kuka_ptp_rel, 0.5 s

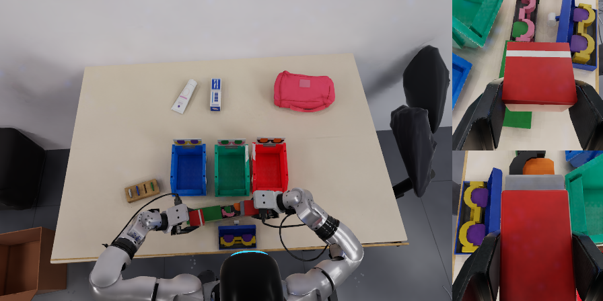R joints -55 -62 33 -22 34 44 63, 248 -47 113, -1 71 -71, 100 5 3, 46. L joints -49 97 -67 -16 -59 -8 -42, 217 139 92, 19 -78 -60, -97 -23 0, 45. Camera 33 38 1035, 41 0 -91, 0 -100 0

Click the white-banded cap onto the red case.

R: PTP_REL {A1 -0.14, A2 0.00, A3 0.01, A4 -0.06, A5 0.12, A6 0.47, A7 -0.22}
R: GRIP(0.0)
L: PTP_REL {A1 -14.75, A2 -15.32, A3 4.48, A4 0.19, A5 0.85, A6 20.99, A7 -3.65}
L: GRIP(0.0)
